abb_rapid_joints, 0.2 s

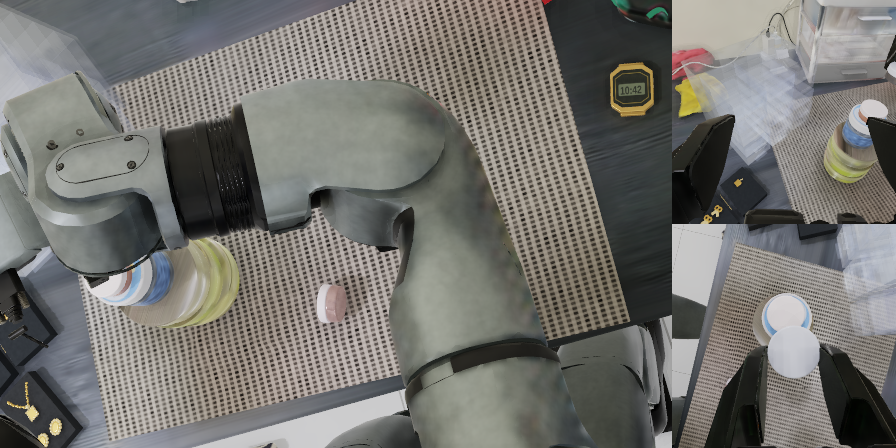R joints -93 -9 50 0 12 72 69, 220 120 197, -15 49 -86, 97 26 -2, 29. L joints 12 18 79 -41 -23 50 -83, 152 283 225, 90 -34 -27, -35 -94 3, 82. Camera 90 -226 771, 16 30 -94, -24 -91 -33
T_ROB_R: MoveAbsJ [-92.9,-9.4,49.7,-0.3,12.4,72.3,69.3], vmax, fine, tool0;
T_ROB_R: g_MoveTo 28.8;
T_ROB_L: MoveAbsJ [12.2,17.8,79.5,-41.3,-23.0,49.9,-83.3], vmax, fine, tool0;
T_ROB_L: g_MoveTo 81.8;

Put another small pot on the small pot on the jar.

T_ROB_R: MoveAbsJ [-93.4,-7.3,50.3,1.5,12.0,73.0,68.2], vmax, fine, tool0;
T_ROB_R: g_MoveTo 18.0;
